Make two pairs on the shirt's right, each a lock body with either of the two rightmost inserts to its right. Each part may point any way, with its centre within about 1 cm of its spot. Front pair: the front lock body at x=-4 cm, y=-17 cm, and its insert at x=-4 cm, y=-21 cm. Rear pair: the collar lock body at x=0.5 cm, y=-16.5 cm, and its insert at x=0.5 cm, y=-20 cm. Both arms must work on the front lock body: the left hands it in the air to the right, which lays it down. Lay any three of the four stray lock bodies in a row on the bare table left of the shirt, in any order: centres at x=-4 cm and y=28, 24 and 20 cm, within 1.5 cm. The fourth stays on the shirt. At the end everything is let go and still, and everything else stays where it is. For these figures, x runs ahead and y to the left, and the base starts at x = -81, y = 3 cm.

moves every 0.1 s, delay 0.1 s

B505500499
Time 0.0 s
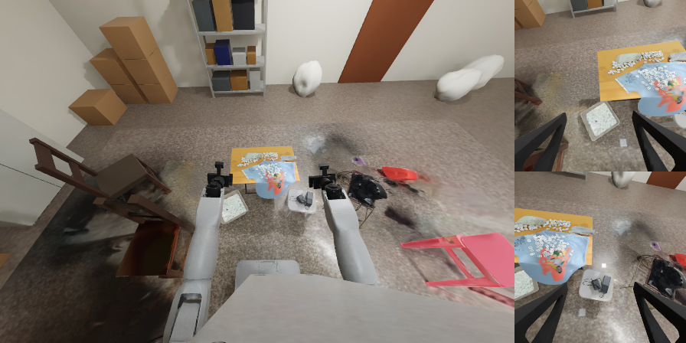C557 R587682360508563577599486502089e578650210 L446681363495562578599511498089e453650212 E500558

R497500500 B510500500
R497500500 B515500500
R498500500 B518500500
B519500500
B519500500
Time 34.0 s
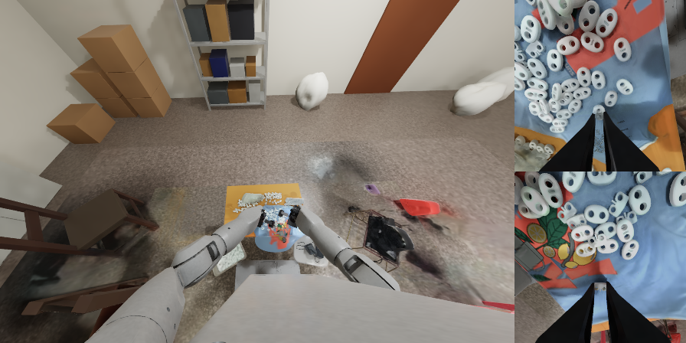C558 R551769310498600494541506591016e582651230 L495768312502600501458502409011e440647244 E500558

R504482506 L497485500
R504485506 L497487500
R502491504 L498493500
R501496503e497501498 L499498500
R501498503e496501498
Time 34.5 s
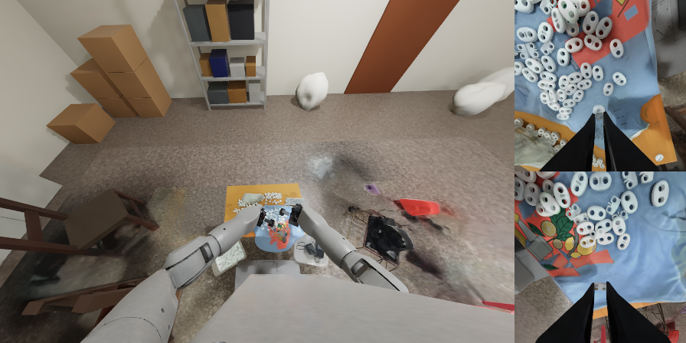C558 R553763310499600495541506591016e586651228 L494763312502600501458502409011e435647243 E500558

R499499502
R498498504
R499497505
R500497505
R500498504
R500498503
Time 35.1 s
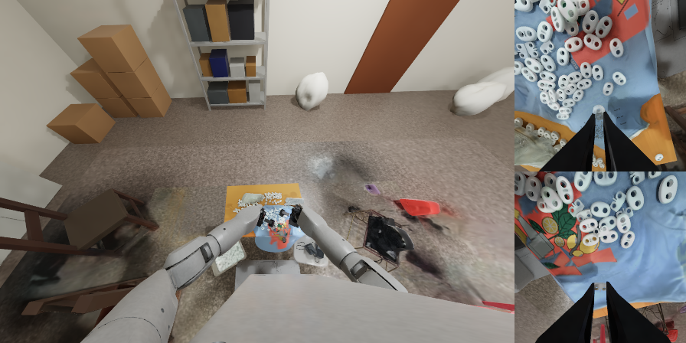C558 R553764309499600494540506591016e586651227 L494763312502600501458501409011e435647243 E500558

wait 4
R502500500 L492499498500502500500
R505500500500498500500 L485499495500503500500
R508500499500497500500 L472500491500506500500
R511499499499496500500 L462502488500508500500
R514500498499496500500 L462502487500508501500
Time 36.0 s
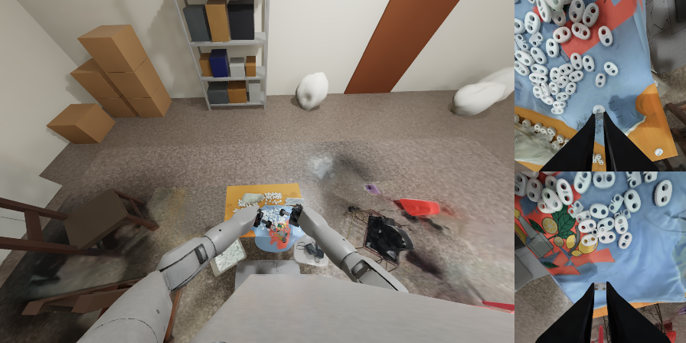C558 R553763310498600495539506592016e586651227 L488762310502600501453502412011e429646242 E500558

R514501499500496499500 L462501488500507501500
R512501500500496499500 L465500489500508500500
R511502499500496500500 L465500489500509499500
R509501500e501500499 L477500492500506500500
R510503500500498499500 L473500491500505500500
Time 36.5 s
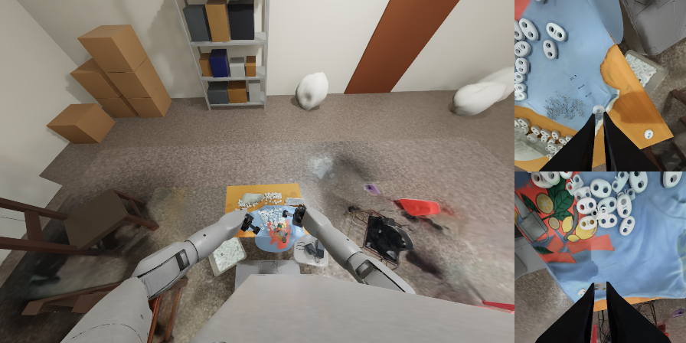C558 R558764310498600494532506595016e590650227 L471763305502600500441501419011e415642238 E500558

R508506498499498500500 L470499489500507500500
R507506497499497500500 L468499487500509499500
R507506496 L472501491500505501500
R505506498 L475503493500504501500
R504508499 L480505493500505500500
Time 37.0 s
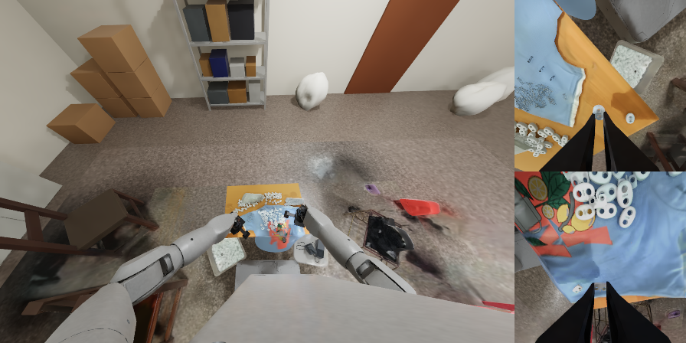C558 R561765310498600494529506595016e590650227 L457763300502600500433501425011e405638235 E500558

R504508499 L483505492500506499500
R502506499 L485504493499504500500
R501505500 L489507496
R502505500 L494509499
R501505500 L497509499
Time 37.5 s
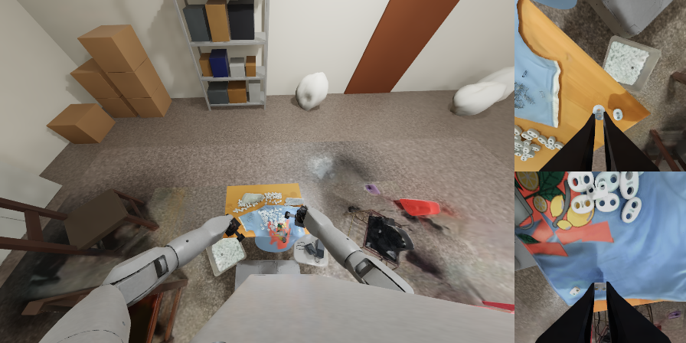C558 R562768309499600494529506596016e589650228 L451765298502600500429501430011e403637234 E500558

R501504500 L502508499500501499500
R501504499 L502507499
R502504500 L501507499
R502504499 L501507500
R501503500 L501506500
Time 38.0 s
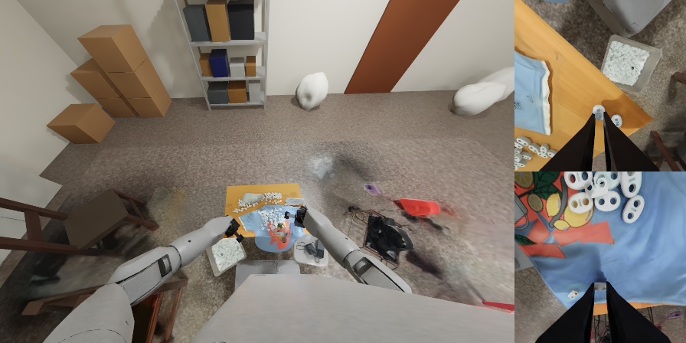C558 R562769309499600494529506596016e588650229 L450769297502600499429501430011e405638234 E500558

L502503500
L502501500
hold
R502501499
hold
hold
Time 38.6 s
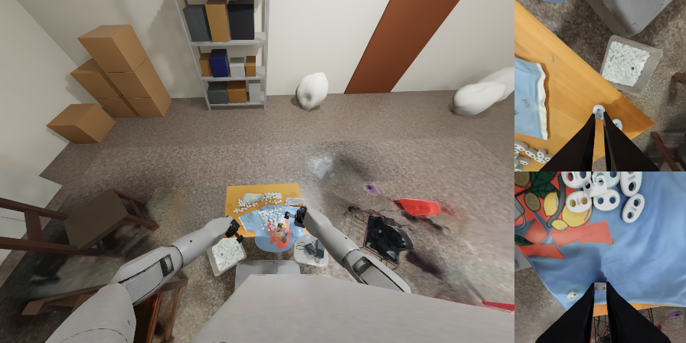C558 R562770310499600494529506595016e588650229 L450770297502600499428501430011e406639234 E500558

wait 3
R500500500500499500514 L500499500500501500514
R500500500500499500512 L500499500500500500513
R500500500500500500508 L500499501500500500508
hold
hold
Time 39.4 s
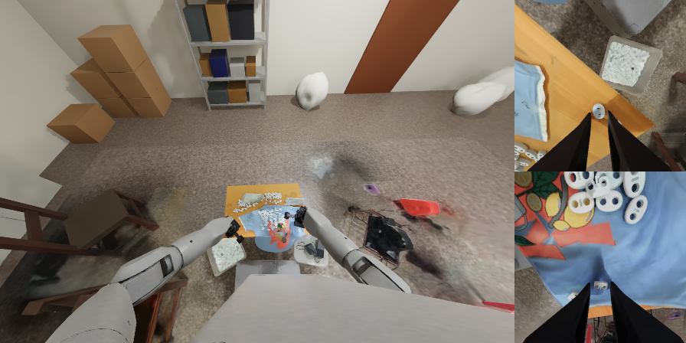C558 R562770309499600494528506596027e588650229 L450771297502600499428501431022e405638234 E500558

hold
R500495501 L500494501
R500491500 L500488501
R497483502 L506479501500502500500
R494477506 L511474501501502500500
R487481511500497500500 L523480503501505499507
R482488514500496500500 L533489504500507499507
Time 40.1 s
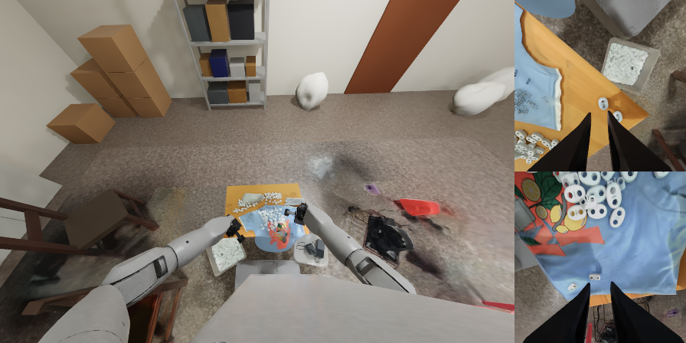C558 R561763313499600494529506596027e590650230 L454763297502600499426501433023e403637234 E500558

R480491515500497501500 L535493504500507500505
R476491523501497501500 L540496503500507499505
R476494525501497500500 L540498503500508499505
R474497524500497500500 L541498504500508499500
R480498516 L529498504500505499500
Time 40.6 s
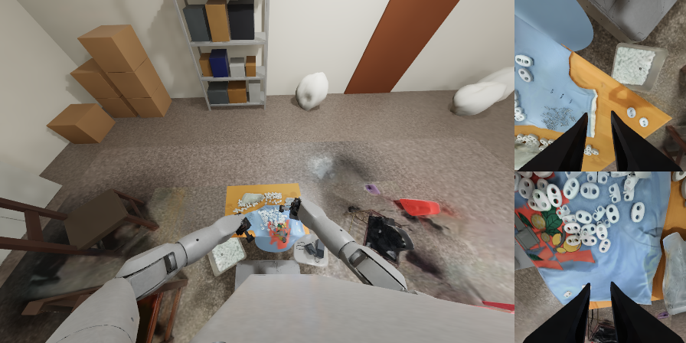C558 R552760320499600494524506597027e585649236 L471760298503600499418502442031e408639238 E500558

R480497516500497501500 L526498504500505500500
R479498518500496500500 L529500503500507501500
R477500520499497499500 L536500503500508500500
R480497518 L531498503500506499500
R479497518501497501500 L529498503500505499505
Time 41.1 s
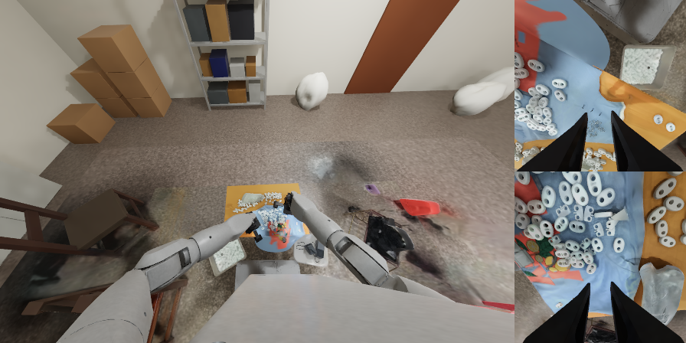C558 R543760328500600493520507598027e576648246 L485760300503600499413502451032e417642242 E500558

R483501514500497501500 L526500503500506500505
R489504510 L524502503500506501500
R488503509500498500500 L523501502500505500500
R491500508 L516500502
R493503504 L509504501
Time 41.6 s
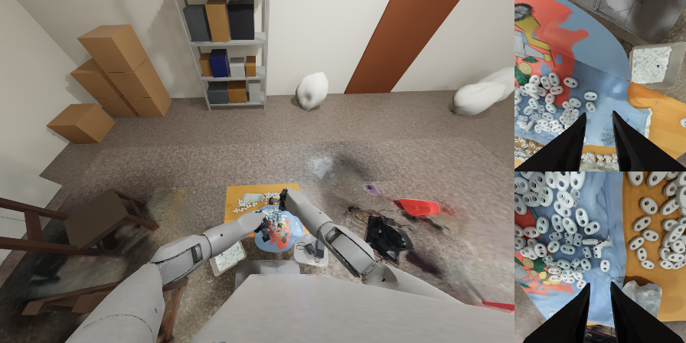C558 R536761334499600493517507598027e568645253 L497760301504600499409503459035e426644246 E500558

R496506502 L505508501500501501500
R497508501 L505509500
R496505502 L507507500500502500500
R494503503 L509505501
R495503503 L505505500
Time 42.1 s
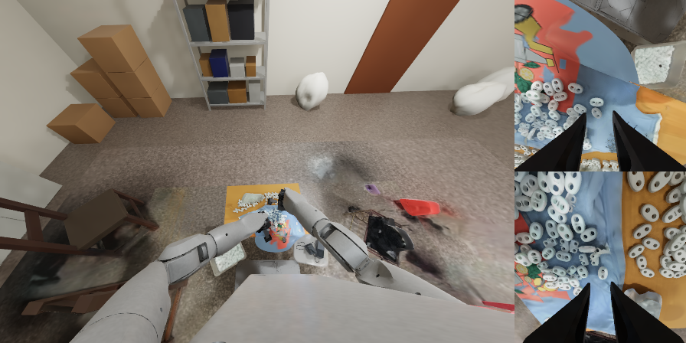C558 R535764335499600493516507599027e563644257 L500763301503600499408502461035e430644247 E500558

R497505501 L501507500
R498505500 L500507499
R498502499 L500504499
R498500500
R498499501
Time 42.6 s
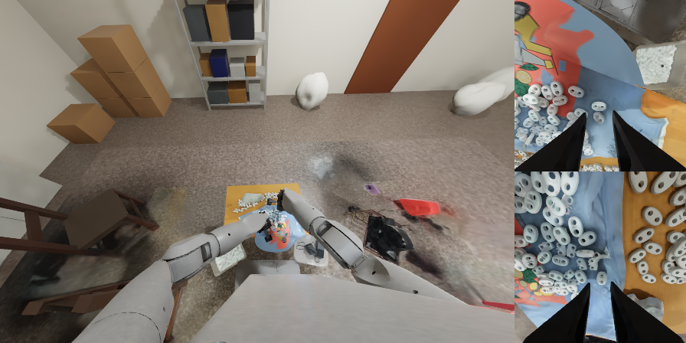C558 R535766335500600493515507599027e560643259 L500765301503600499408502461035e433645247 E500558

R498499500
R498499500
R498499500
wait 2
R500503500 L500502500
R500506500500498500500 L500504501500501500500
R499507501 L500505501500502500500
R500504502 L500503501
R500503502 L500503502500501500500
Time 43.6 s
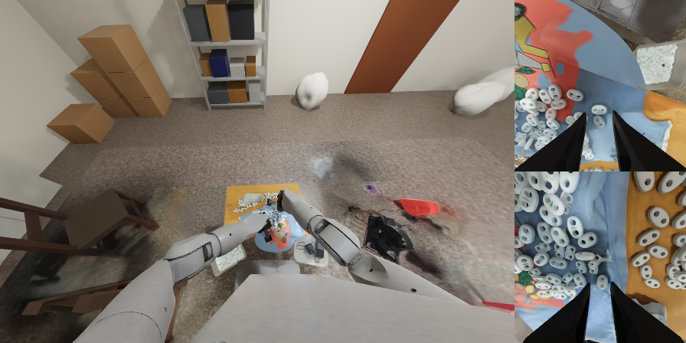C558 R535768335499600493514507599027e557642261 L500767301503600499407502463035e434645247 E500558

R500503502 L500506502500502499500
R500502500 L499504502
R499501501 L499503501
R500502501 L500503501
R500501501500499500495 L500503501
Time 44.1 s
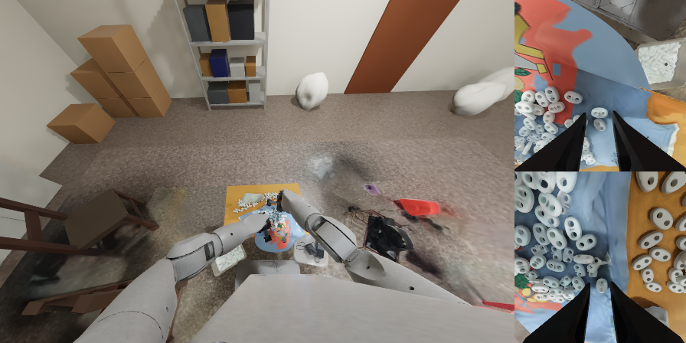C558 R534770335500600493513507599027e555640263 L500769302504600498407503465035e435645248 E500558

R500500502500500500495 L501502500
R500500502500500500492 L500501500500500500495
R500501501500500500493 L500500501500500501495
R499501500500500500495 L500501501500500501492
L500501501500500500492
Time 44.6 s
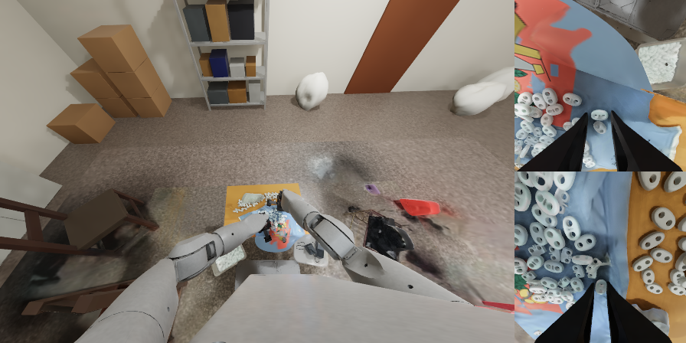C558 R534771335500600493513507599016e553639264 L501770302504600498406503465030e436645248 E500558

R500501500 L500501500500500500493
R501501500 L499502499
R501501499e502500500 L499502499
R501502499 L499502498
R502502498 L500502498
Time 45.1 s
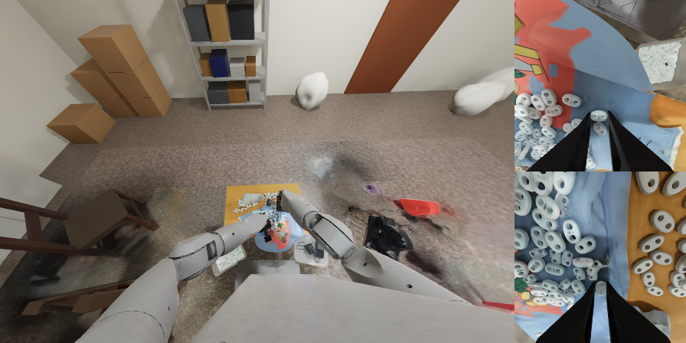C558 R534771335499600493514507599016e552638265 L500771302504600498406503465023e437646248 E500558

R502502497 L500502498
R502502498 L500502498
R500500500 L500500500
R500500500 L500500500
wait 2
R502501500
R504502500
R503502501
R500500500
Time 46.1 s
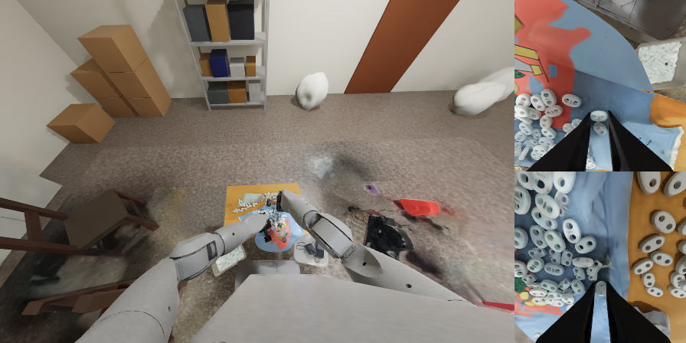C558 R534771335499600493513507599016e552638265 L501771302504600499406503465023e437646248 E500558

R500500500
hold
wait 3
L500499500
R501500499500500501495 L500499500500500500495
R501500499500500501495 L500499500500500500495
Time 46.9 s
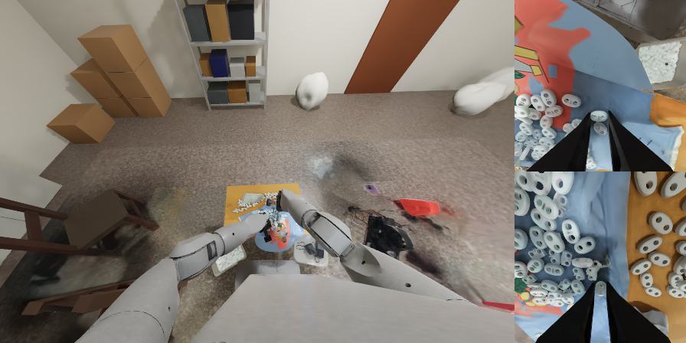C558 R534771336499600494513506599015e551637266 L501771302504600499406503465022e437646248 E500558

R501501498499500500495e499499501 L500499500500500500492
R501501499499500500495e497498502 L501499500500500500492
R501500499499500500495 L500499500500500500495
R500499500500500500495 L500499500500500500506
R499495499500500500506 L500495500
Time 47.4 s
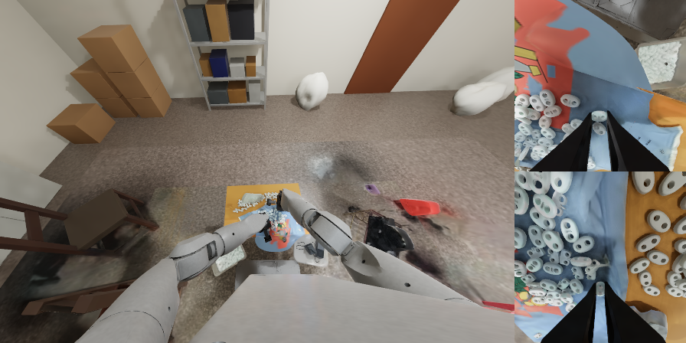C558 R534771336499600494513507599011e552637266 L500771302503600498406503465020e437645248 E500558

R499492498 L500491500
R502487500 L499486501
R504484500 L498483501
R502485501e519508485 L497484502
R500488501e512506489 L498487501
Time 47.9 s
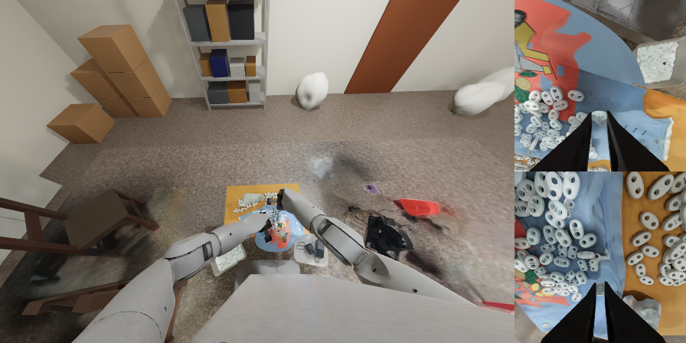C558 R535765336499600493514507599011e562642260 L501766301503600498406503466020e433645248 E500558

R496494497 L498493501
R494497498 L499496501
R495499499 L499498501
R495499500 L499498501
R495499500 L499499501
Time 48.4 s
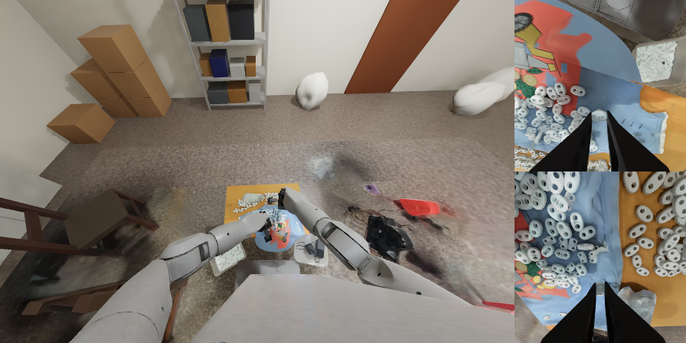C558 R536763336500600494514506599011e565644257 L501763302503600499406503466020e431644248 E500558

R496499500 L499499502
R498499501
hold
hold
hold
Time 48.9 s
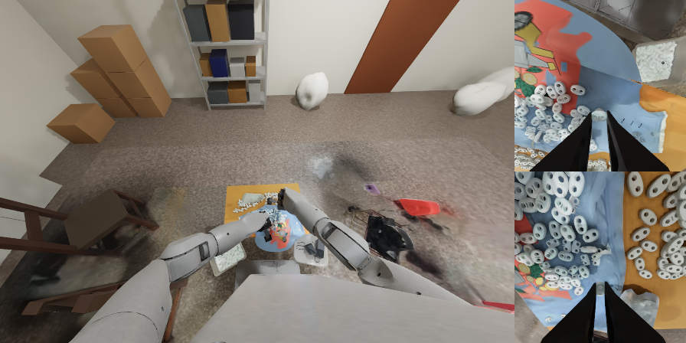C558 R535763335499600493514507599011e565644257 L501763302503600499406503465020e430644247 E500558

hold
R503500496500502500500 L493500499500497500500
R506500492500505500500 L487500498500494500500
R511499484500509500500 L473500496500490501500
R519502474500512499500 L463502493499486501500
R519505475499510499500 L468502492499489501500
R519505474499510500500 L467503492500489501500
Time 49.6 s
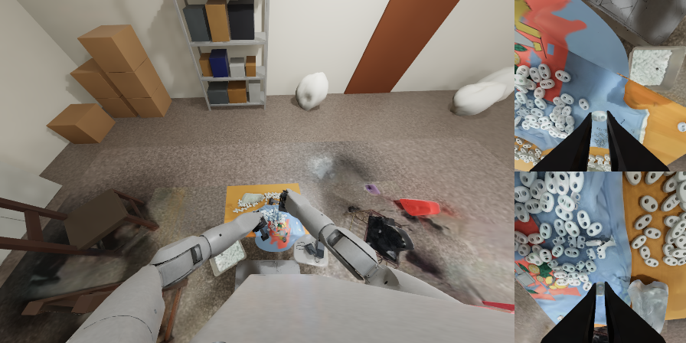C558 R538762330499600494526506596011e571647250 L491762302503600499413503451020e424644244 E500558

R518501476500513500500 L466501493500487500500
R514498480501511500500 L470500493500488500500
R516501477500511500500 L466502492500488501500
R519502473500513499500 L464502493500486500500
R518502475500512499500 L469501493500487500500
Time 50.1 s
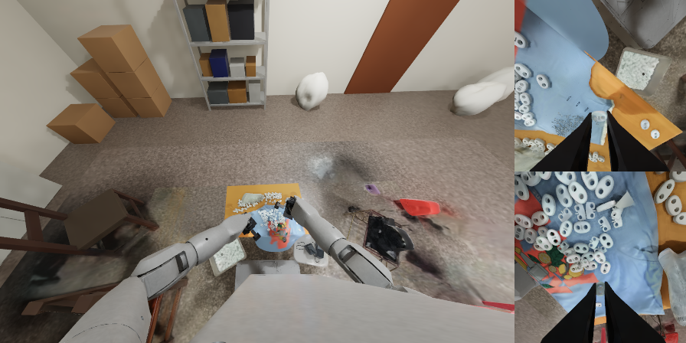C558 R546762320497600494545507589011e578650237 L475763300502600500426502432020e415642237 E500558

R514505477500509500500 L471504493499489501500
R510506482500508500500 L476505493499491500500
R509505487500507500500e492504482 L481505495500492500500
R505503492500504500500e490503487 L487504496500495500500
R499506494 L493508497
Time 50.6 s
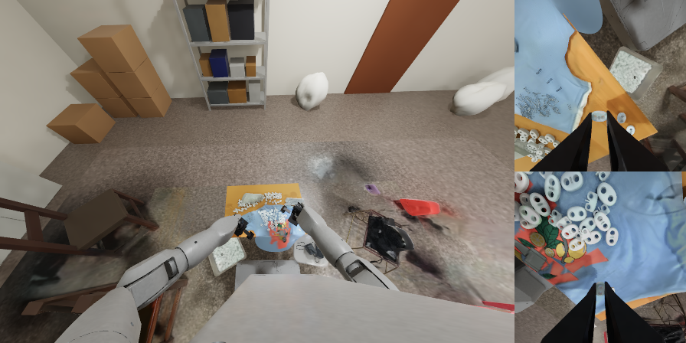C558 R554764312498600495559506580011e580652227 L464764298502600500439501420020e410641232 E500558

R494508495 L496510499500498500500
R496508498500501500500 L496510499
R501508498 L501508499
R502507498 L502507499
R501507499 L501508499
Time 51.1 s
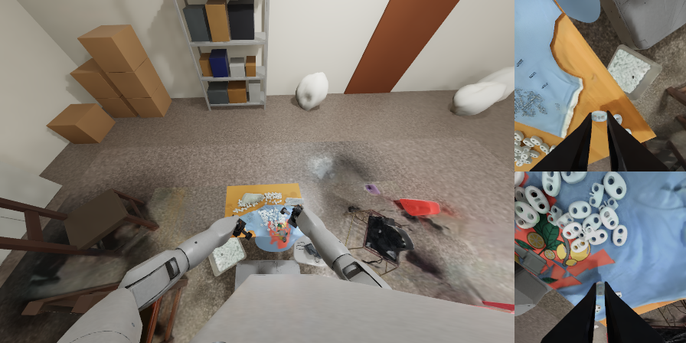C558 R553768309497600494559506580011e577653226 L460768298502600500442501419020e411642232 E500558

R501507500e488501501 L502508499
R501505501e487501501 L502507499
R497503500 L503504499
R497502498 L502502500
R499501498 L502501500
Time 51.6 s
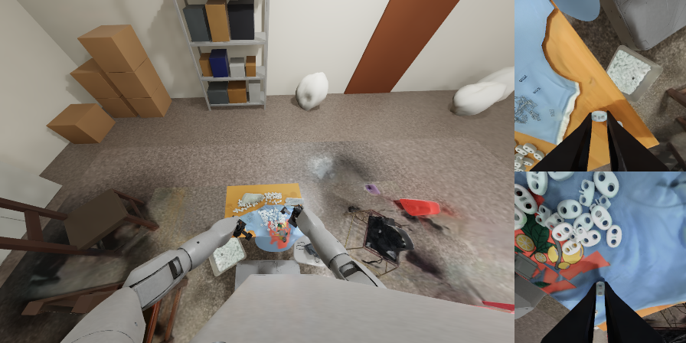C558 R553769311497600495561506579011e574653226 L460770297502600500442501418020e413643232 E500558

R501501499
R501501499
hold
hold
hold
hold
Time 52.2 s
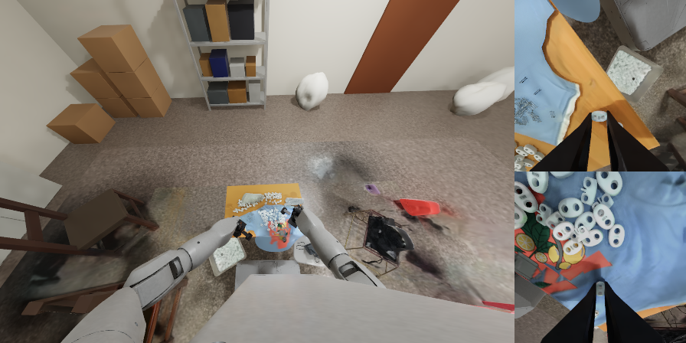C558 R553770310497600495560506579011e573653226 L461771297502600500442501418020e413643232 E500558

hold
R499500499
R499500499
R498500499
R497499500
R498499499500500500514 L500499500500499500514
R499499500500500500513 L500499500500499500512
R500499501500500500508 L500499500500500500508
hold
Re496500498
